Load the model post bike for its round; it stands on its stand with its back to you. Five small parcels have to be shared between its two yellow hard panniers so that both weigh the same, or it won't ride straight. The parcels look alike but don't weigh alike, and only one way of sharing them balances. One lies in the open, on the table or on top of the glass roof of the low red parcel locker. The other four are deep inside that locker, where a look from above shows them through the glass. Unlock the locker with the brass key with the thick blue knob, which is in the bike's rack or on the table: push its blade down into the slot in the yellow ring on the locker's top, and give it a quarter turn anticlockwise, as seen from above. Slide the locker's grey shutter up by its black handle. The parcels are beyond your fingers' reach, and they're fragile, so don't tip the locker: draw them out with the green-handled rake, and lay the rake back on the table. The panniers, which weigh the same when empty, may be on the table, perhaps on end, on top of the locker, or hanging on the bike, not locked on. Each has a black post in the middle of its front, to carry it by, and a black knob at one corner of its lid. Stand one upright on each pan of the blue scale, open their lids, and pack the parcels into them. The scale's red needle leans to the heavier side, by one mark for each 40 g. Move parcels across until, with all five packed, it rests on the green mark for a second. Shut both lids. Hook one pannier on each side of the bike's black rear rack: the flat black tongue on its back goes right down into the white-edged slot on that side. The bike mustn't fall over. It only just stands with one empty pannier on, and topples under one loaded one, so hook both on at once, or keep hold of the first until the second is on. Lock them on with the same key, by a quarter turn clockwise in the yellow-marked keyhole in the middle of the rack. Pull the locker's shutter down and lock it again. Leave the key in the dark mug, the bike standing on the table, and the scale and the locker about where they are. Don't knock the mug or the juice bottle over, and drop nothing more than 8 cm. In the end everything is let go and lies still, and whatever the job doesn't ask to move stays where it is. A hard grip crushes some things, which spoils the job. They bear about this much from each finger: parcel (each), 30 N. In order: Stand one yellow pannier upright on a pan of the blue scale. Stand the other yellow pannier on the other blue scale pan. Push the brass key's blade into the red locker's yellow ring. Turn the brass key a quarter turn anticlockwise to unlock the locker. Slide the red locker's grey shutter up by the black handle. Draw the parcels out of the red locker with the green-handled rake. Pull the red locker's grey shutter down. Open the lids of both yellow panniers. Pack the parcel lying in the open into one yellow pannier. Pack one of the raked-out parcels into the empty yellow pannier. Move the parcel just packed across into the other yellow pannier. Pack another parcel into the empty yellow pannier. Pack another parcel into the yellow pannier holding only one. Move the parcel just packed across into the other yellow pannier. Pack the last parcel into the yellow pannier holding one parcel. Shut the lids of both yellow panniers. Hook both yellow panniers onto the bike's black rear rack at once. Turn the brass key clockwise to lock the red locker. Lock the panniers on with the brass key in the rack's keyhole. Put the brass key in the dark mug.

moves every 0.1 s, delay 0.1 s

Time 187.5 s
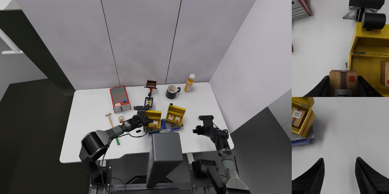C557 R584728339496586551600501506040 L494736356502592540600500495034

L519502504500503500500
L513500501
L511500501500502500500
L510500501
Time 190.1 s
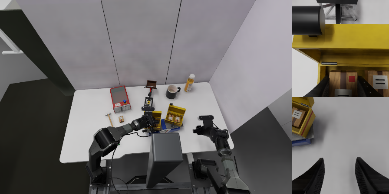C557 R584728339496586551600501506040 L503746359503591541599501490034

L500512499
L499507499
L499505499
L499505499498500500514
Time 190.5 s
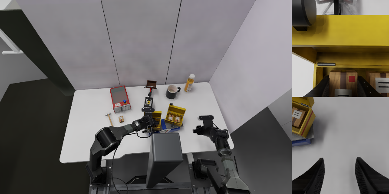C557 R584728339496586551600501506040 L503748359503591541599501489034

L499505499498500500507
L499505499
L498504499
L498503500
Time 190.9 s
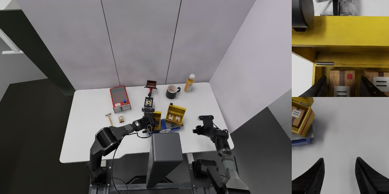C557 R584728339496586551600501506040 L503749359504592540599501489041

L499502500
hold
L500489500
L499478500
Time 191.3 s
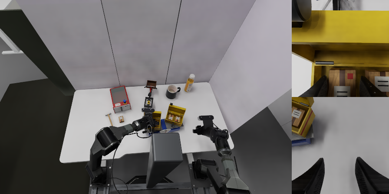C557 R584728339496586551600501506040 L503749359504592539599501489041

L499471500
L499465501
L500472501
L500480501
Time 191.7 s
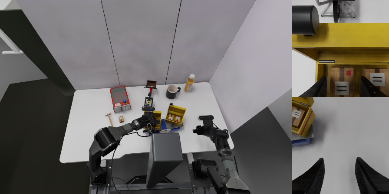C557 R584728339496586551600501506040 L503743359503592538599501489041

L500487501
L500489502
L501489502
L501489502
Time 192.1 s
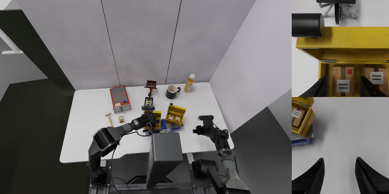C557 R584728339496586551600501506040 L503742359503592538599501489041

L501491501
L500494501
L500497501
hold
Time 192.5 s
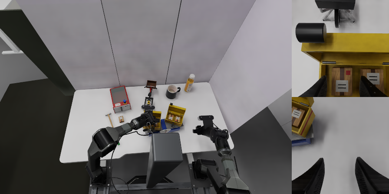C557 R584728339496586551600501506040 L503740359504592539599500489041

hold
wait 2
L499502501506499499500
L499503503511499498500
L499504503513498498500
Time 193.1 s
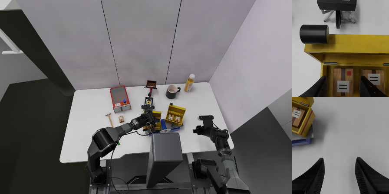C557 R584728339496586551600501506040 L502740360503590543600501491041

L502504502513500498500
L503503501509501498500
L503502499505501498500
L503502498
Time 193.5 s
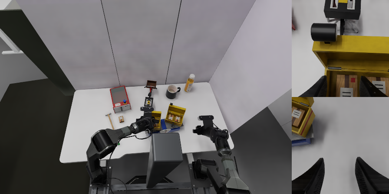C557 R584728339496586551600501506040 L502740361503585553600501492041

L503502497
L503503497
L503503497
L502503497
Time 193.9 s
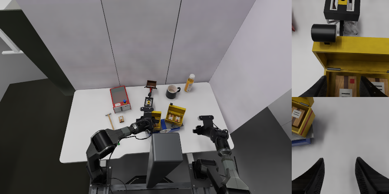C557 R584728339496586551600501506040 L502740361504584554600501492041

L501502498
hold
hold
hold
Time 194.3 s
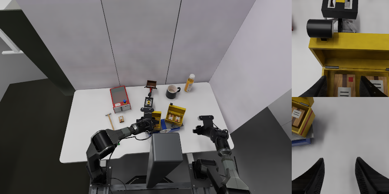C557 R584728339496586551600501506040 L502741360504584554600500491041

L500507500
L500513500
L500512500
L500515501
L500517500
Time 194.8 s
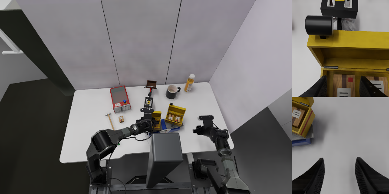C557 R584728339496586551600501506040 L503742361506584555600499491041

L500519500
L499516500
L499515500
L499515500
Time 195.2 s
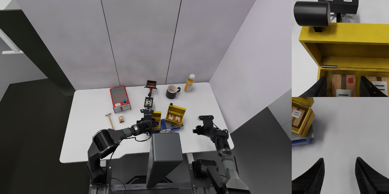C557 R584728339496586551600501506040 L503746361506584555600499491041

L499515500
L499516500
L499514500
L498511500
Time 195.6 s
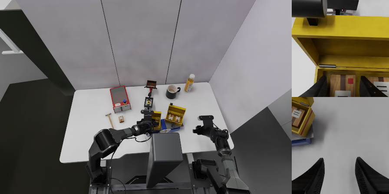C557 R584728339496586551600501506040 L503748361506583555600499491041

L498509500
L498508500
L497508500
L497508500499499503495
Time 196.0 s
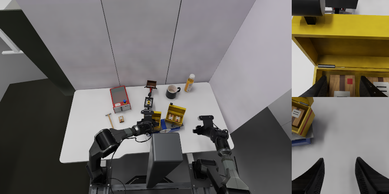C557 R584728339496586551600501506040 L503749361506584555600499490041

L497506500499499502495
L498503500500499502494
L499500501500499501494
L500500501500500500494
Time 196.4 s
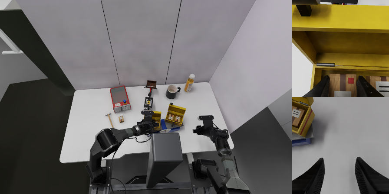C557 R584728339496586551600501506040 L503751360505584554600500491034

L500499501500500500494
L500499501500500500495
L500499501500500500495
L500499501500500500507
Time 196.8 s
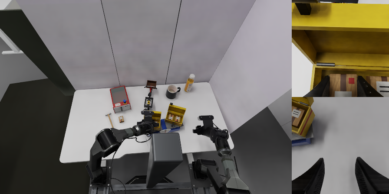C557 R584728339496586551600501506040 L503751360505584554600500491034

hold
hold
hold
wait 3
L500489500
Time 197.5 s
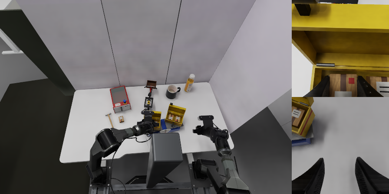C557 R584728339496586551600501506040 L503751360505584554600500491034

L500479499
L505464497
L512451495
L525457489501502498500
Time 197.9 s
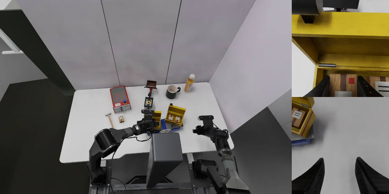C557 R584728339496586551600501506040 L504744361503585553600501492034

L535470483501504498500
L538482481500505498500
L540491481500505499500
L541496481500504499500
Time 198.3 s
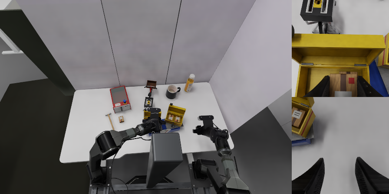C557 R584728339496586551600501506040 L516735357507584554599499488034

L540497482500504499500
L542499489500505499500
L543501495500505499500
L542503500500506499500
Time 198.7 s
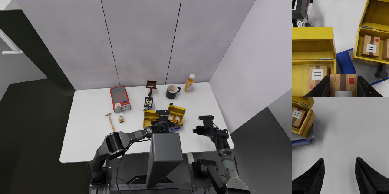C557 R584728339496586551600501506040 L530736354510584553599498484034

L542504503500506499500
L543503505500507498500
L542502506500507498500
L531502513500507498500
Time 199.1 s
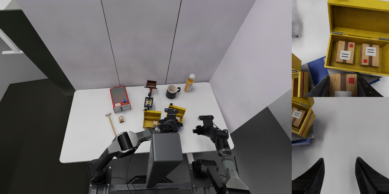C557 R584728339496586551600501506040 L543738357515584552597497478034

L521502518500506499500
L513501521500505499500
L508500522501503499500
L506499518
